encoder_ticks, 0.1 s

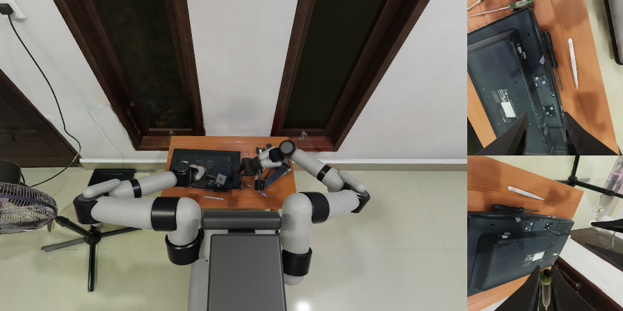R joints -40 53 -48 -116 -59 -56 -21, 353 -3 204, -5 70 -72, -31 67 67, 10. L joints -59 77 -79 -140 -10 32 -43, 338 131 183, 24 -21 -95, -90 30 -30, 33. Camera -192 20 1191, 54 0 -84, 1 -100 1
1588,2655,1498,729,1378,1416,1808,10,1379,2922,1152,449,1930,2411,1554,33

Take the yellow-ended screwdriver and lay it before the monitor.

1588,2655,1498,729,1378,1416,1808,5,1367,2935,1128,476,1902,2299,1621,33
